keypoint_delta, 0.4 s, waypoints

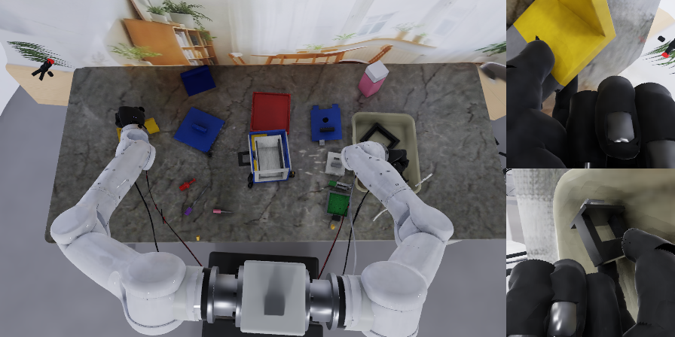R 493 1255 425, 26 86 -43, -86 0 -50, 17, tips -6 -131 209, 1 -148 196, -25 -123 111, 3 -113 108, 6 -116 93. L -425 1199 590, -5 99 15, -30 -15 94, 16, tips 21 141 194, 29 162 184, -4 137 98, 19 125 96, 23 129 78. Camera 1277, 0 94 34, 100 0 0

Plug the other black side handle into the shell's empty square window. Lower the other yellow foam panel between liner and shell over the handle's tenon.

R499501500487499491516499508t503497498i501504497 L498500499507503486497498517t504504497i501495496m500500500
